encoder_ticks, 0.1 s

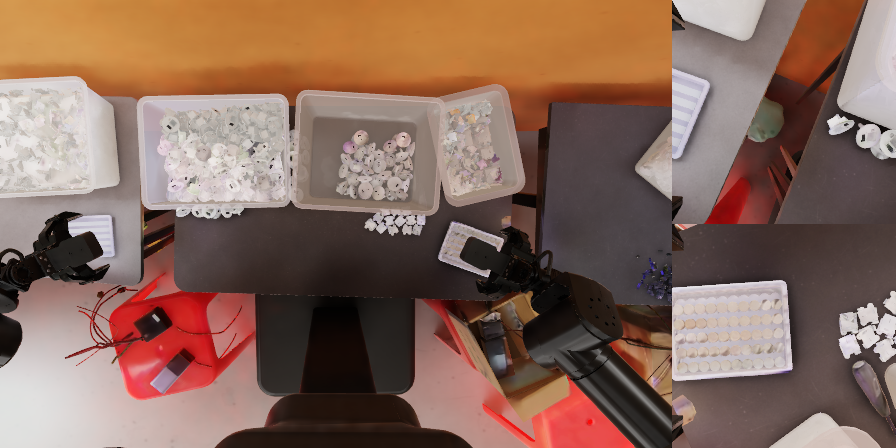R joints 40 -56 15 -129 17 54 40, 174 -334 81, 7 6 -100, 91 -41 4, 107. L joints 62 65 19 -99 -1 7 -38, 212 504 103, 21 -16 -96, -92 -36 -14, 107. Camera 303 12 950, -7 -1 -100, 0 -100 1
2506,1411,2218,585,2238,2666,2508,107,2751,2789,2265,920,2038,2130,1620,107

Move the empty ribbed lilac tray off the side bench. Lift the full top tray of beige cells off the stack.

2388,1399,2346,627,2293,2698,2563,107,2629,2867,2113,1045,2007,2061,1615,107
